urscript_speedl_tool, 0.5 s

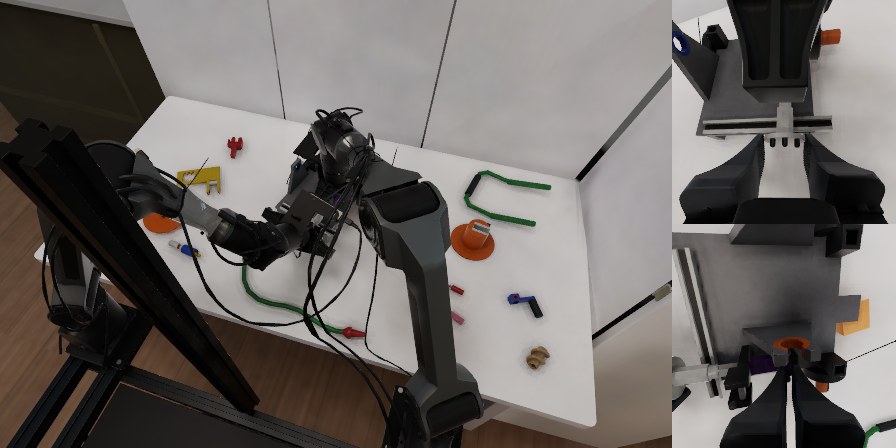R 6 701 583, 6 98 21, 56 -21 80, 6. L -55 726 499, 29 71 64, 83 15 -54, 35. Camera 799, 0 82 57, 100 0 0

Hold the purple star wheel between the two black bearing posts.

speedl(in_tool([0.000, 0.000, 0.000, 0.00, 0.00, 0.00]), a=5) # right
rq_move(208) # right
speedl(in_tool([0.000, 0.001, 0.000, 0.00, 0.00, 0.00]), a=5) # left
rq_move(255) # left
